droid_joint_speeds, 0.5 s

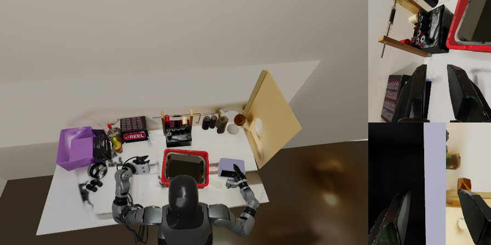R joints 3 -37 -29 16 -54 -49 -2, 275 -302 107, 95 26 -18, 20 -4 98, 50. L joints -17 61 32 -28 -9 17 -74, 285 194 244, 66 -58 -48, -68 -19 -70, 21. Camera -113 28 1227, 54 -3 -84, -3 -100 2

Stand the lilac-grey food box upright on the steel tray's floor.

[0.00, 0.00, 0.00, 0.01, 0.00, -0.01, -0.01, 0.48, 0.00, 0.00, 0.00, 0.00, 0.00, 0.00, 0.00, 0.73]
